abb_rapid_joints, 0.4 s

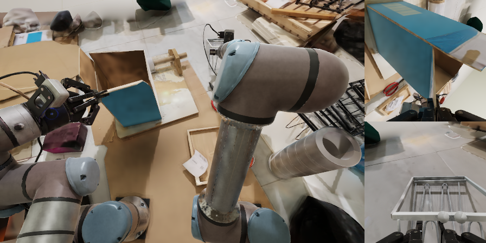R joints 82 -50 100 -185 -81 175, 798 -155 83, 70 7 -71, 4 -100 -5, 24. L joints 99 -131 143 -155 -126 78, 335 246 365, 73 -49 -48, 65 28 70, 3. Camera 72 -1 760, 42 4 -91, 4 -100 -3
T_ROB_R: MoveAbsJ [82.0,-50.1,99.8,-184.6,-80.5,175.4], vmax, fine, tool0;
T_ROB_R: g_MoveTo 23.9;
T_ROB_L: MoveAbsJ [99.0,-130.8,143.1,-155.4,-126.4,77.9], vmax, fine, tool0;
T_ROB_L: g_MoveTo 2.9;

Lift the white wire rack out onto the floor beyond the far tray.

T_ROB_R: MoveAbsJ [81.8,-49.2,101.5,-188.1,-80.3,174.9], vmax, fine, tool0;
T_ROB_R: g_MoveTo 38.3;
T_ROB_L: g_MoveTo 0.3;
